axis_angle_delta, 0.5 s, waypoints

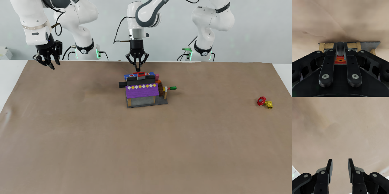R 441 -414 252, 0 -1 -100, 86 -51 1, 32. L 289 -44 80, 58 5 -81, -9 100 0, 17. Camera 1073 -34 853, -60 3 -80, 2 100 3

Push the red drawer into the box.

right position: 0.0 0.0 0.0; gripper: 3.1
left position: 0.4 -0.2 0.1; rotation: 0.09 0.58 0.81 2.3; gripper: 0.0
